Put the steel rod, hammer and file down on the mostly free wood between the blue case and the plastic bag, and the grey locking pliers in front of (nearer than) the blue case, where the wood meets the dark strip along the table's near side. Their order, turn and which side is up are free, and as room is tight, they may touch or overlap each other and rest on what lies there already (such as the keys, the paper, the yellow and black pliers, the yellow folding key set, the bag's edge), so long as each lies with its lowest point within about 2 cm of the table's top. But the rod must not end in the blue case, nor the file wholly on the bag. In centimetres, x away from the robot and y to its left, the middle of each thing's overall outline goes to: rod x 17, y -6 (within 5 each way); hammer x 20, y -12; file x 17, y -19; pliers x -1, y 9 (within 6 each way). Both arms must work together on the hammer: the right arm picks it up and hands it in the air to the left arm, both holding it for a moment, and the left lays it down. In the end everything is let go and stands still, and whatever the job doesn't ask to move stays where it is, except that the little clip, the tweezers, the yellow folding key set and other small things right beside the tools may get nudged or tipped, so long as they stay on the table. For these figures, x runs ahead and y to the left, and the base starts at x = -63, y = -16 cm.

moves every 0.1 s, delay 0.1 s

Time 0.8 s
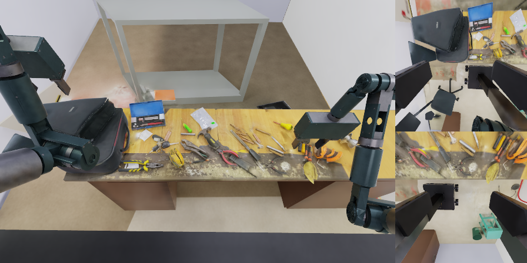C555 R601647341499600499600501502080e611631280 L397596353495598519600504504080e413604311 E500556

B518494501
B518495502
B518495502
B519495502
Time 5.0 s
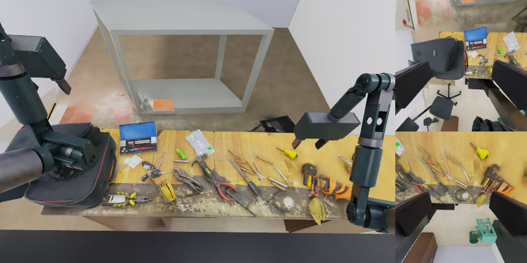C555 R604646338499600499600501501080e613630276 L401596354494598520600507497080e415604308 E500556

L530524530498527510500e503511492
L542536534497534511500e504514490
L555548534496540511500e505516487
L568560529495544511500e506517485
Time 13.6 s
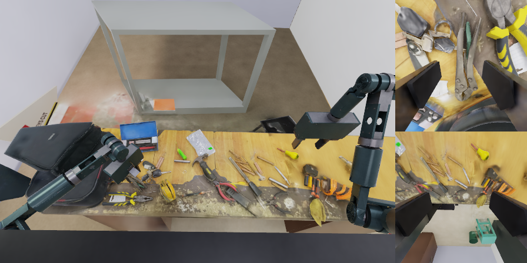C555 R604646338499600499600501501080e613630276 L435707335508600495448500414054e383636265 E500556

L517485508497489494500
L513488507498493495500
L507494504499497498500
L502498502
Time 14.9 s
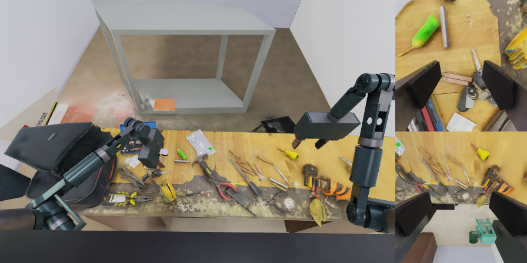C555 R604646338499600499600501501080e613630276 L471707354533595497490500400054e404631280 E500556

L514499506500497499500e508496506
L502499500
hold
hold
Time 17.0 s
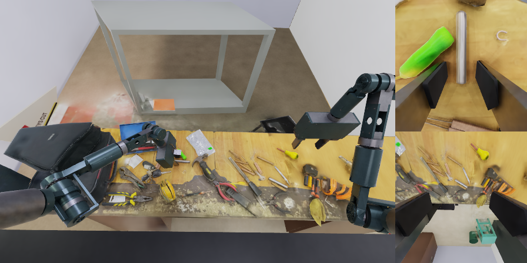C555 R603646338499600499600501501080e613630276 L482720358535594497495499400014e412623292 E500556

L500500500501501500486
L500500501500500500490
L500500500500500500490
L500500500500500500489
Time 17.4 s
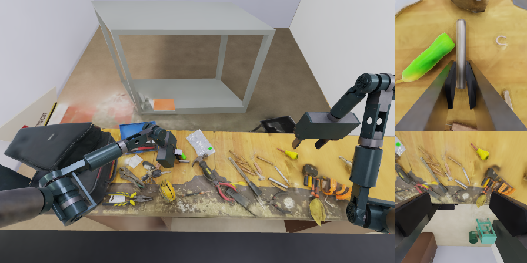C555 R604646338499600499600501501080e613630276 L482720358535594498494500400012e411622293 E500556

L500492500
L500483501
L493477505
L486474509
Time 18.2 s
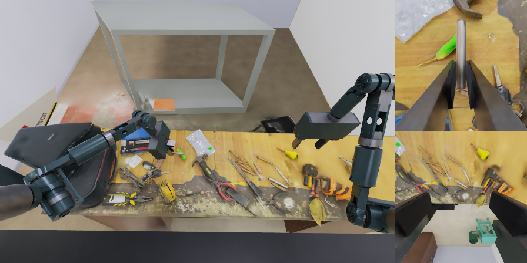C555 R604646338499600499600501501080e613630276 L471705364534594497493500400012e402621295 E500556

L493494506
L498498502
hold
hold
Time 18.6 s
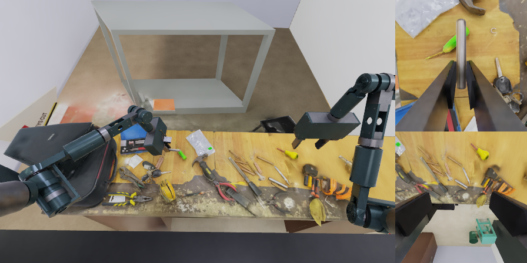C555 R604646338499600499600501501080e613630276 L470704365534594497493500400012e400619297 E500556

hold
L497504502
L494507504500501500490
L492507506
L492507506500501500490
L492508505
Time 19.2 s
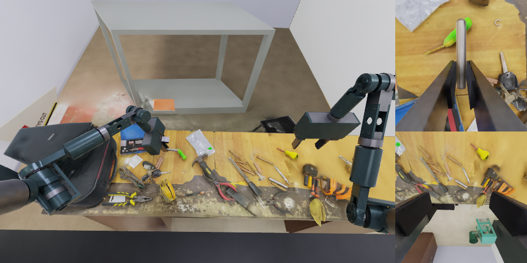C555 R604646338499600499600501501080e613630276 L466707368534594497491500400012e400618298 E500556

L493507505
L493507505500501500490
L492508505
L494509505
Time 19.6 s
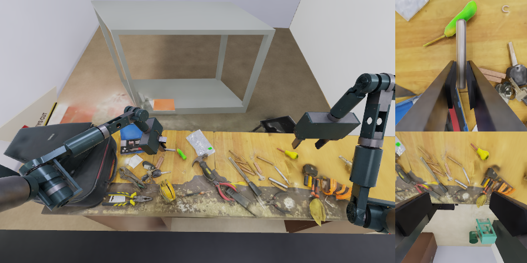C555 R604646338499600499600501501080e613630276 L463711370534594496490500400012e401617300 E500556

L496510504
L498510502
L499511501
L500511500e507492507
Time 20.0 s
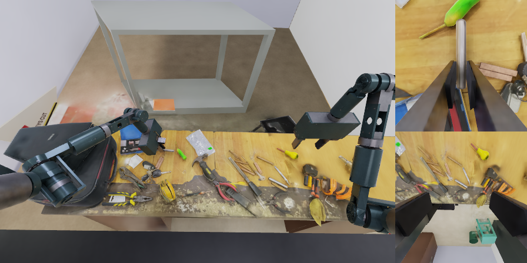C555 R604646338499600499600501501080e613630276 L461715371534594496490500400012e403615301 E500556

L500510500e507492508
L498508501
L499506500
L501503500500501500517
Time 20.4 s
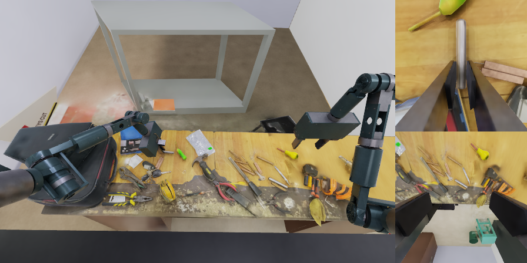C555 R603646338499600499600501501080e613630276 L461719371534594496490500400012e405613303 E500556

L500500500500501500517
L500499501500500500507
hold
hold
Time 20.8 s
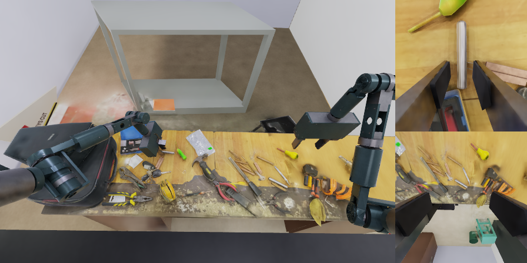C555 R603646338499600499600501501080e613630276 L461719371534594496490500401028e404613303 E500556

hold
L500490500
L500480500
L501472489500496500536
L501465479500491500536
L500465470500488500514
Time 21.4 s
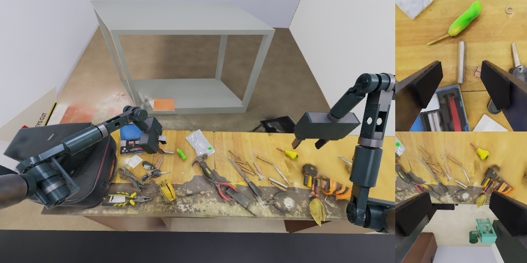C555 R604646338499600499600501501080e613630276 L463706368534594499497500400065e395618297 E500556

L501466467500486501500
L502467467500487500500
L502468469500488499500
L502476475500490499500
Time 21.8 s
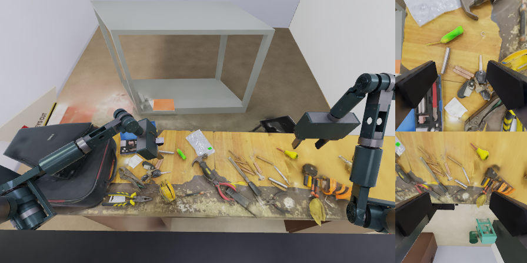C555 R603646338499600499600501501080e613630276 L463690354533594506518500402065e384626286 E500556

L502482481500493500500
L501491490500497500500
L500499498
hold
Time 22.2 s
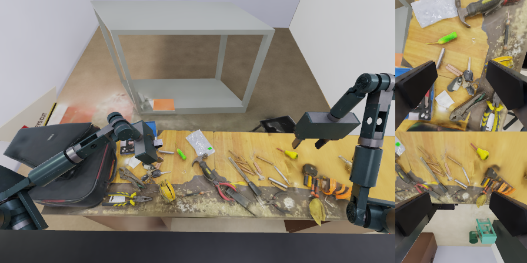C555 R603646338499600499600501501080e613630276 L464686349533594508524500403065e381628281 E500556

hold
hold
R497502502e498500501
R490508508499499501500e493500502
R479517515499497503500e487500504
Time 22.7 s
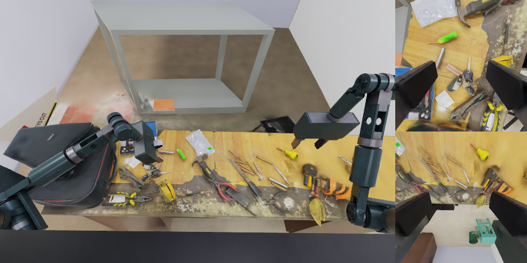C555 R602648339499600498600501502080e611630276 L464686349533594508524500403065e381628281 E500556

R468526521499496504500e480500505
R458533523498495504500e474499507
R447538523497494504500e470497508
R438542522497492503500e467496509
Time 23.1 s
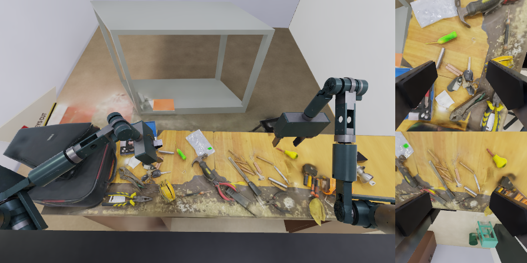C555 R585662349493600495599507509080e602629279 L464686349533594508524500403065e381628281 E500556

R431545517498490502500e465494508
R426546511499489501500e464493507
R424545505499488500500e463491506
R424542500500487499500e463489506
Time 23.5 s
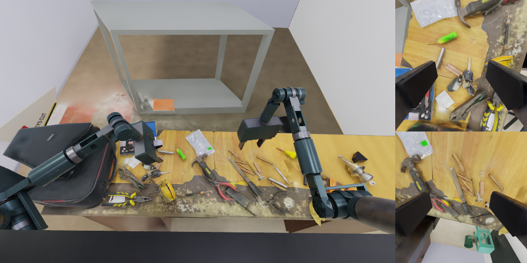C555 R554683356493600493597509524080e587626282 L464686349533594508524500403065e381628281 E500556

R428539495502487499500e465489504
R434534491503487498500e468488503
R441530488503487497500e471488503
R452524488503488498500e475488502
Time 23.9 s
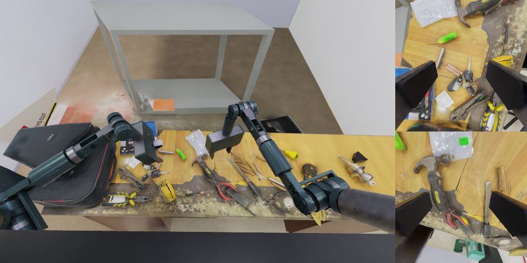C555 R526699354497600496590504543080e573622284 L464686349533594508524500403065e381628281 E500556

R463518489503490498500e480490501
R473512491502493498500e485492501
R485506495501496499500e491495501
R494502498e497498500
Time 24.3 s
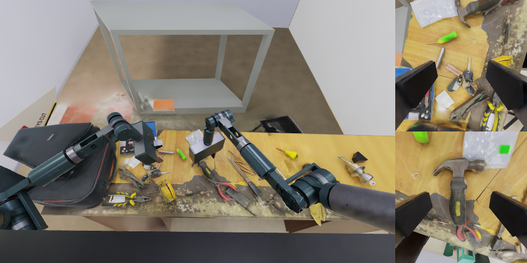C555 R514704351500600499585501553080e566619284 L464686349533594508524500403065e381628281 E500556

hold
hold
hold
hold
R500505500500500500476
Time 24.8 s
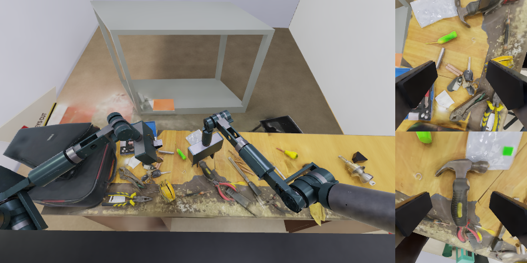C555 R514704351500600500585500553080e566618284 L464686349533594508524500403065e381628281 E500556

R500510500500500500476
R499511500500500500492
R499511500
R500511500e503494508
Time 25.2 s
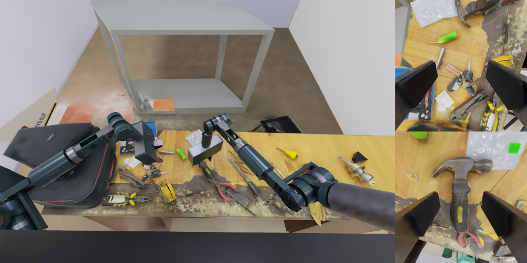C555 R514709351500600500585500553057e565617285 L464686349533594508524500403065e381628281 E500556

R500512500e503494509
R502512501500501499500
R500511500
R501511500
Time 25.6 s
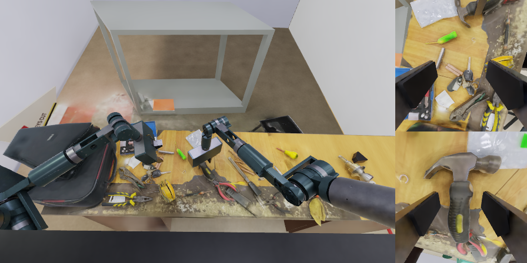C555 R514714351500600500586500552057e565615288 L464686349533594508524500403065e381628281 E500556

R499511500
R500511500
R500510500
R500508499
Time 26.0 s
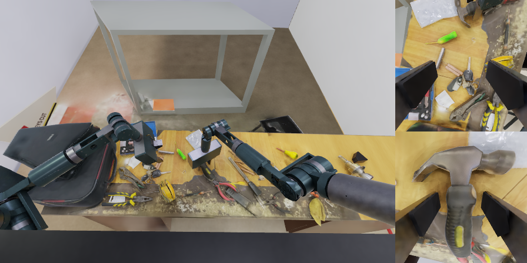C555 R514719351500600500586500551057e563612290 L464686349533594508524500403065e381628281 E500556

R499505500
R499502500500501500460
R499500500500501500460
R500500500500500500466
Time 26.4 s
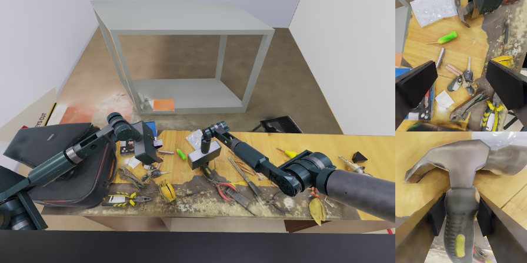C555 R514721351500600500586500551034e561610291 L464686349533594508524500403065e381628281 E500556

R500500499500500500466
R500500500500500500466
Re503498503
R500488501
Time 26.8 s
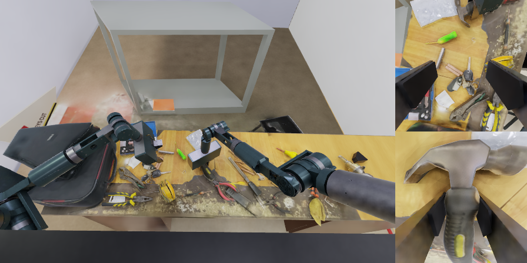C555 R513721351500600499586500551034e562611291 L464686349533594508524500403065e381628281 E500556

R501477501
R502481501500508500490
R501485503501515501490
R501488503500517501490
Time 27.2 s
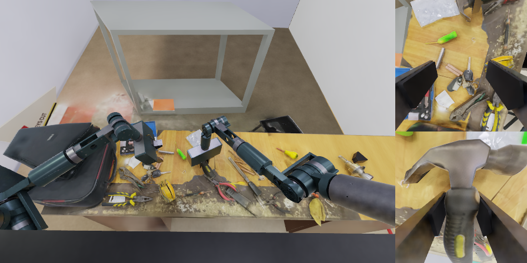C555 R513712351500600500591500540034e565614289 L464686349533594508524500403065e381628281 E500556

R501492502500518500490e506499504
R501492503500518500490e506498505
R503492504500517500490
R501492503500518500490
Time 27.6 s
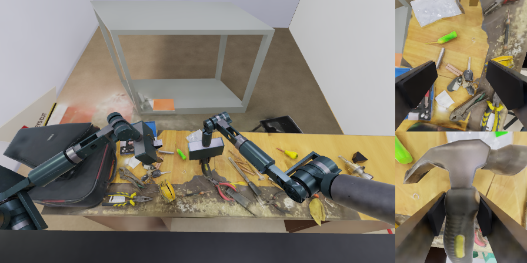C555 R514708353500600500599500513034e567615289 L464686349533594508524500403065e381628281 E500556

R501492503500518500490
R500492503500517501490
R500492503500518501490
R501493503500518500490e505497505
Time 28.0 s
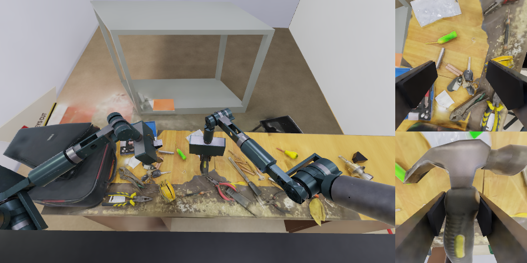C555 R516705354500600500599500484034e568615289 L464686349533594508524500403065e381628281 E500556

R501492502500517500490e506497506
R503492504500517500490
R501492503500518500490
R501492503500518500490
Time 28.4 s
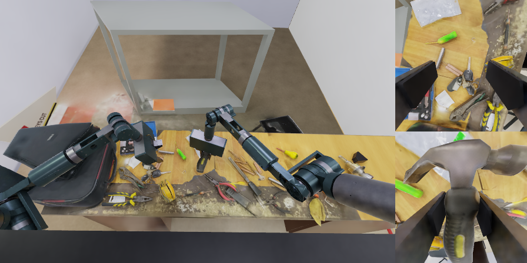C555 R517701356500600500590500457034e569615290 L464686349533594508524500403065e381628281 E500556

R500492503500518501490
R500492503499517501490
R500493502499516500490e504496506
R500494502500513500490e506497506
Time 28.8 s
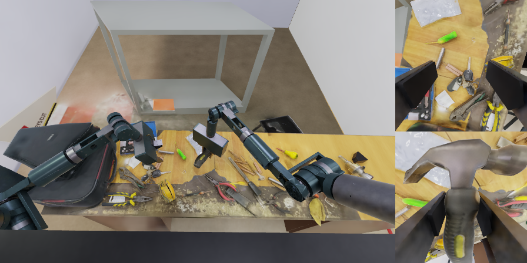C555 R518698358500600499575499434034e569615290 L464686349533594508524500403065e381628281 E500556

R501495503501509500490
R500498500500504500490
hold
hold
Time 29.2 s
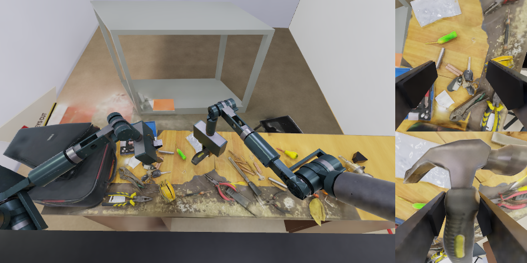C555 R518697358500600500570500428034e569614291 L464686349533594508524500403065e382628281 E500556

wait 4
L504501499500498500500e503502498
L515504496501494500500e510507492
L527505491503489499500e519513484
L538503487504485496500e526517477
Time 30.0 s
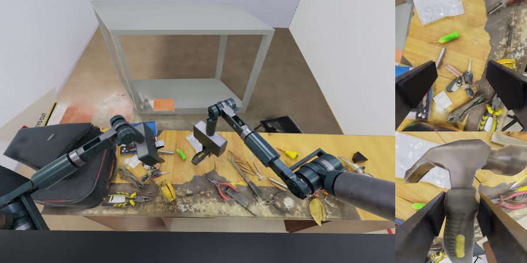C555 R518697358500600500570500428034e570614291 L468688348532594514534503406065e386631277 E500556

L545499486504483494500e531518472
L548493484504481492500e534516471
L547486486505481491500e533514470
L542482488504483491500e530510473
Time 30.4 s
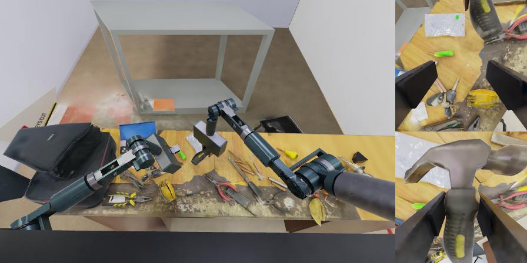C555 R518697358500600500570500428034e570614291 L488684343535588531560505420065e397638266 E500556

L532483490502487491500e524507478
L518489494501492494500e514504486
L507496497501497498500e505501495
L502500499
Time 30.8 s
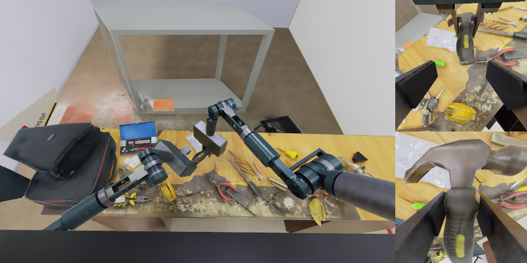C555 R518697358500600500570500428034e570614291 L497679340538584539570501429065e405640260 E500556

hold
hold
hold
R496495497
R492490493
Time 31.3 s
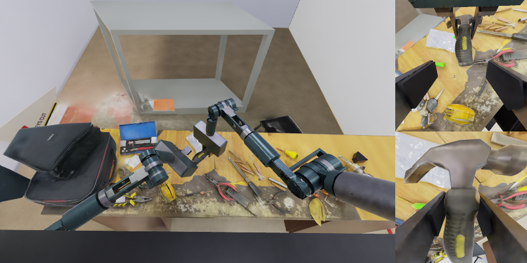C555 R518696358500600499570499428034e569614291 L497679340539584539570501429065e405640259 E500556

R490487491
R487486489
R486485489
R487485489500499500490e503498503
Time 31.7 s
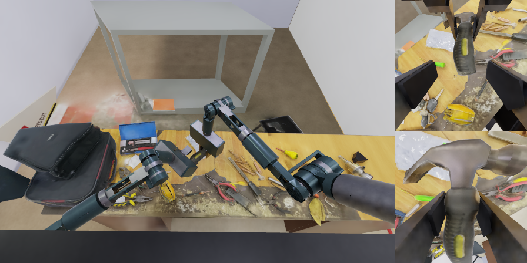C555 R513690353500600499570499428034e569615290 L497679340539584539570501429065e405640259 E500556

R488486490e505497505
R491486492
R491489493
R493492495
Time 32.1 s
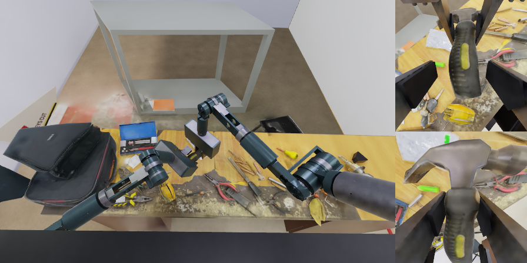C555 R508684349500600499570499429034e569614290 L497679340539584539570501429065e405640259 E500556

R496496497
Re504499503
Re505499503
R502500501
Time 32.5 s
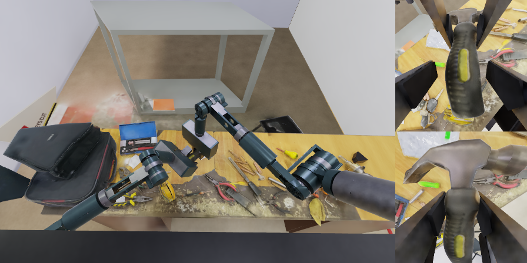C555 R506683348501600499571499429034e569614291 L497679340539584539570501429065e405640259 E500556

hold
hold
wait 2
L500499500500500500460
L500499500500500500460
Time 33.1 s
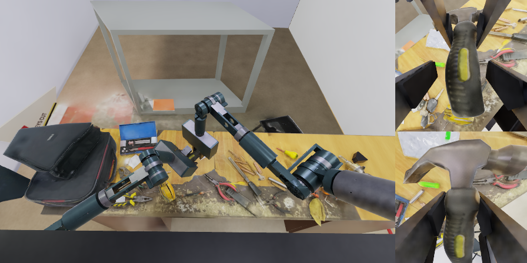C555 R507683348500600499570499429034e569614291 L497679340539584539570501429043e405640259 E500556

L501500499499500500460
L500500500500500500467
L500500501500500500467
L499500500500500500467
